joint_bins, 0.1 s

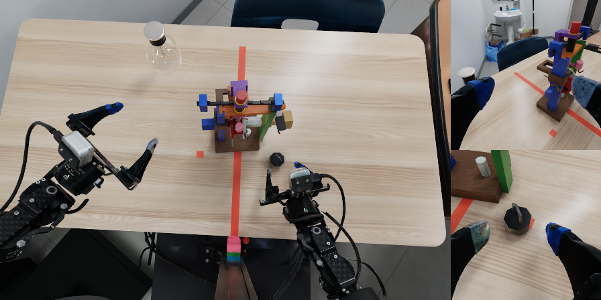R joints -16 23 -26 79 19 -6 6, 263 -120 49, 83 25 -50, 28 -96 -1, 63. L joints -5 -82 50 98 -52 -12 -44, 292 185 266, 75 -66 -5, -66 -75 -6, 86. Camera 143 19 762, 22 1 -98, 6 -100 0

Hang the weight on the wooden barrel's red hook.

128 128 128 128 128 128 128 170 131 136 129 117 130 128 116 254
